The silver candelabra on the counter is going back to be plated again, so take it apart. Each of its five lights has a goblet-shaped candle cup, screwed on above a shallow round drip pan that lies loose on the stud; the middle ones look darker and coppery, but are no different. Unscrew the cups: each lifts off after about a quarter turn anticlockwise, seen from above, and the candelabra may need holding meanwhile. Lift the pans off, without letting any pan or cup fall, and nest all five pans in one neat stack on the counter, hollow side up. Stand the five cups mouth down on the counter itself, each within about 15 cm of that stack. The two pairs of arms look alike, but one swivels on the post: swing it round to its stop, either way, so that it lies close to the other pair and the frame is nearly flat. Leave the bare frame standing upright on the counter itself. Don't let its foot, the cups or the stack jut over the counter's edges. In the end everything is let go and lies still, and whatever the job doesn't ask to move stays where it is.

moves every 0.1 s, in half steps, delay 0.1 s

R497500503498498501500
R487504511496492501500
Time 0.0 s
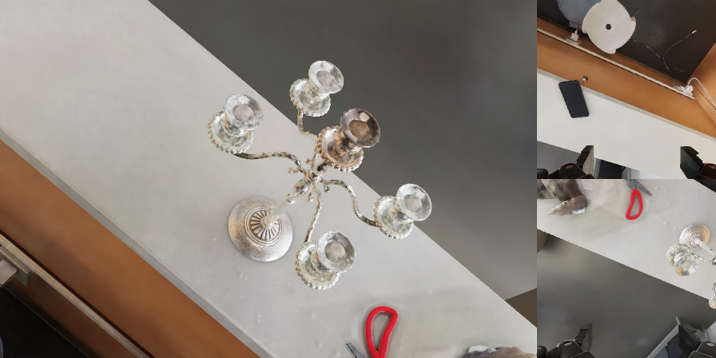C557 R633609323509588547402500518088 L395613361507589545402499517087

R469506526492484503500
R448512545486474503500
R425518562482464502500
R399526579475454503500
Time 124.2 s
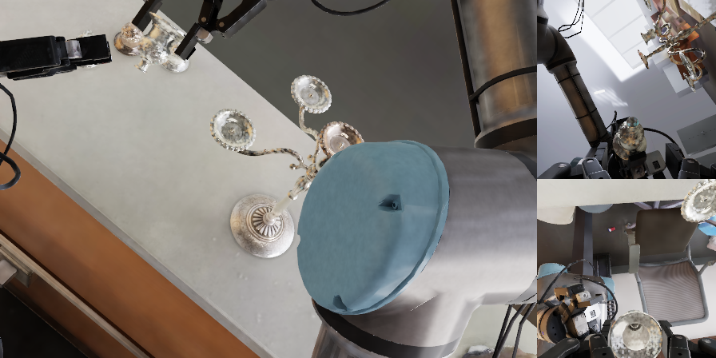C557 R517632354460556428582486444051 L508636352593473524511584554062

R485508505
R492504503
R496502501
hold
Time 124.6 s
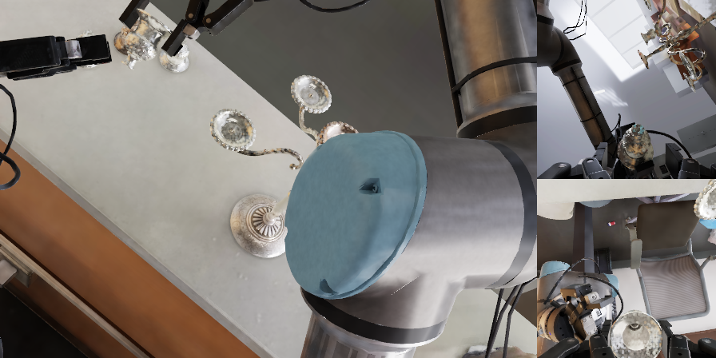C557 R515633355458553426581485444051 L508636352593473524511584554062

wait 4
L511500502
L523498504
L525498506
L532496507500500500492
L535494508500500500492
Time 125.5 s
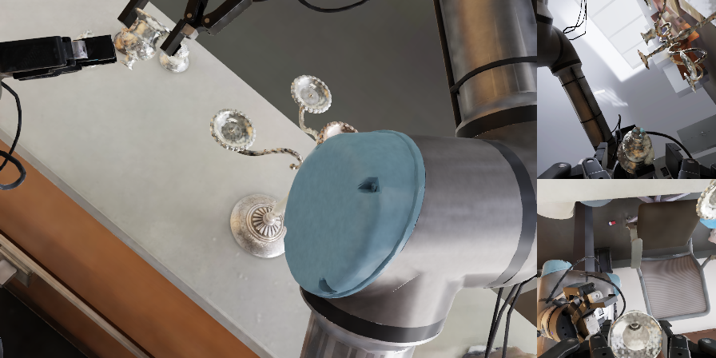C557 R515633355458553426581486444051 L510636352593473524511584554062

L535494508500500500492
L533492509
L531492508500500500495
L528492507
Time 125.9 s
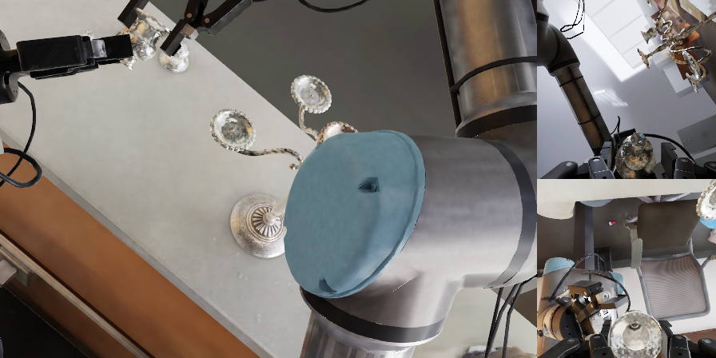C557 R515633355458553426581486444051 L513635353593473524511584554054

L528492507
L521494505
L514496503500500500460
L510498503500498500460
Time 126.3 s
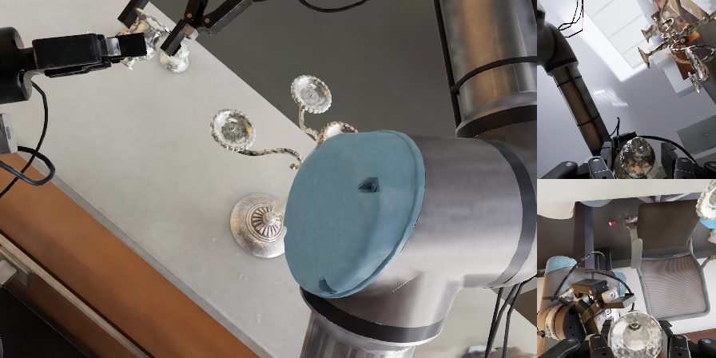C557 R515633355458553426581486444051 L517634354593473524511584554054

L505498502500498500460
hold
L503500501500500500460
L500498500500500500466
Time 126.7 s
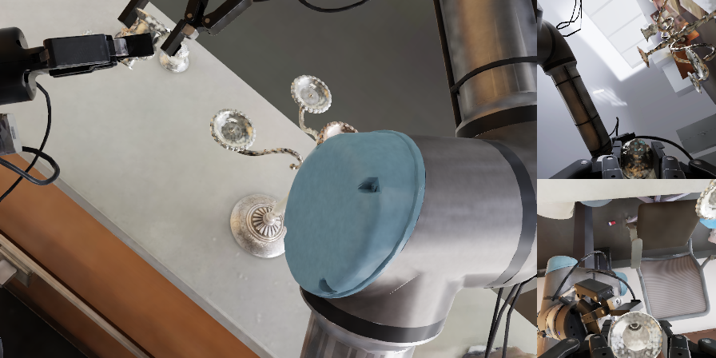C557 R515633355458553426581485444051 L517634354593473524510584554034

L500498500500500500466
L500498500500500500466
hold
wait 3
R498500501500500500518
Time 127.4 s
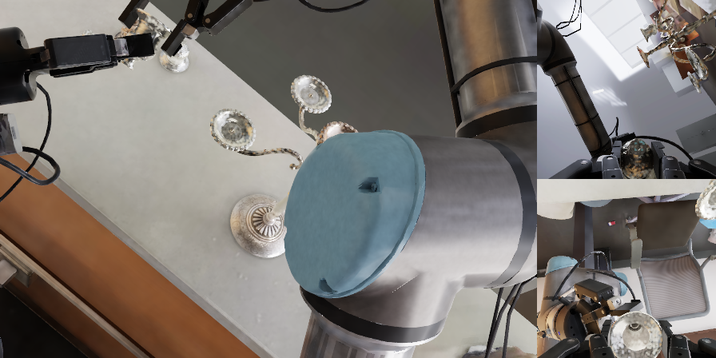C557 R515633355458553426581485444051 L517634354593473524510584554034

R498498501500500500518
R498498501500500500518
R498498501500500500518
R501494502500500500518
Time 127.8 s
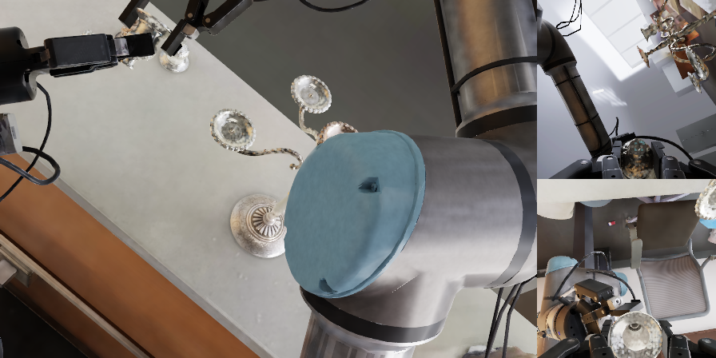C557 R515633355458553426581486444058 L517634354593473524510584554034

R501492504
R503490508
R505490509
R505490509
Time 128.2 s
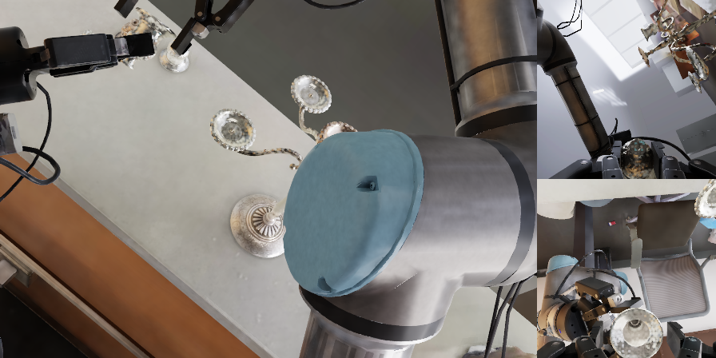C557 R515632356458553426581486444068 L517634354593473524510584554034

R505492509
R507492508
R505494509
R507494506
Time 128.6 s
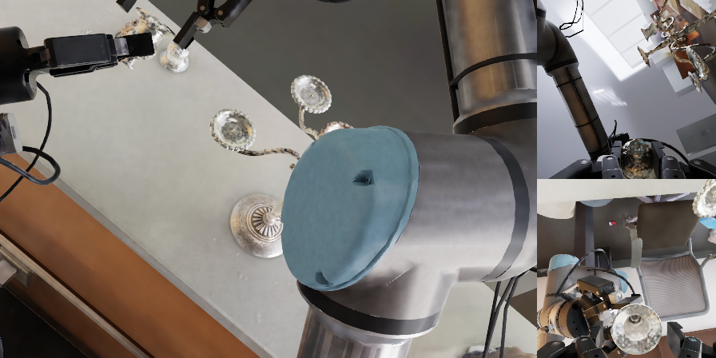C557 R515631357458553426581486444068 L517634354593473524510584554034

R505494507
R505496507
R505496507
R507496506
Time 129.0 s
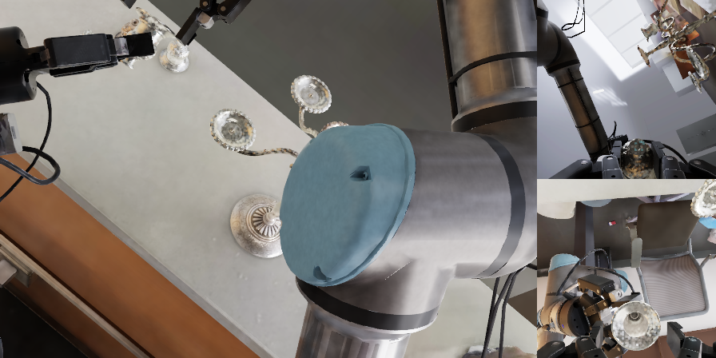C557 R515630357458553426581486444068 L517634354593473524510584554034

R507496506
R506496504
R504496505
R504496505
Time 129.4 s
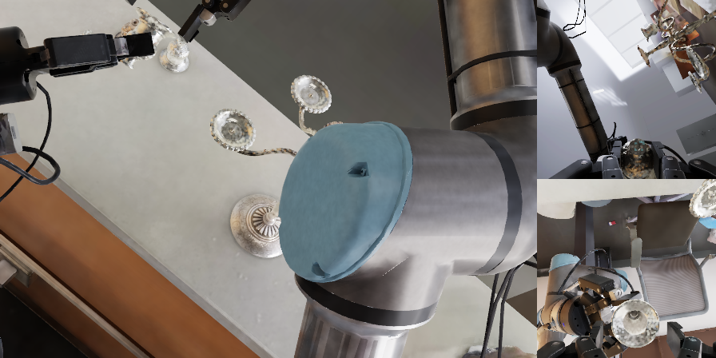C557 R516629358458553426581486444068 L517634354593473524510584554034

R505496507
R504496505
R504498505
R503500503
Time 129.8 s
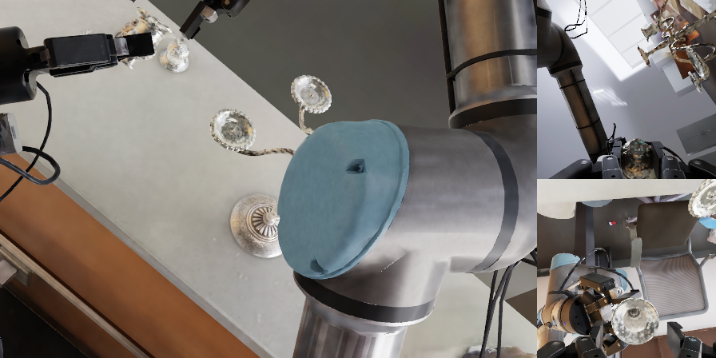C557 R516628358458553426581486444068 L517634354593473524510584554034

R503500503
hold
hold
hold
